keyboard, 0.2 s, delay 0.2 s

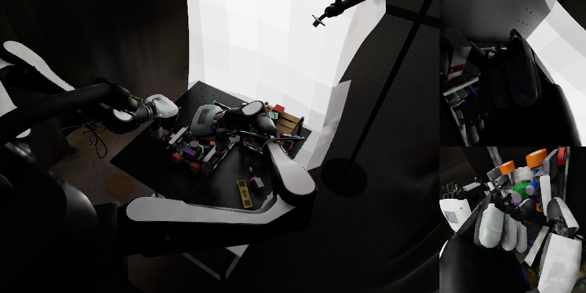R -23 803 675, -15 96 -23, 84 0 -54, 22, tips 37 95 69, 37 48 74, 23 74 6, 39 72 -7, 54 70 -19. L -183 853 769, 41 88 -22, 53 -4 85, 17, tips 36 -95 72, 36 -51 75, 19 -74 13, 34 -73 -1, 49 -73 -14. Camera 899, 0 77 64, 100 0 0

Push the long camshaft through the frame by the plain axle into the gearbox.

R> z6 L> a1 s1 i5 l3 x17
